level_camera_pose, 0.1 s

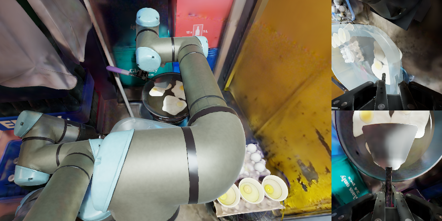R -101 622 591, -14 98 11, -37 5 -93, 14. L -202 673 286, 60 78 15, -80 57 19, 20. Camera 1005, 0 84 54, 100 0 0
R475656398486598511463505407014 L450668321560578515420557519020

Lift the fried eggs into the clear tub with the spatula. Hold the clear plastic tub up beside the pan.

R474655398486598511461504408000 L450668321560578515421557520000
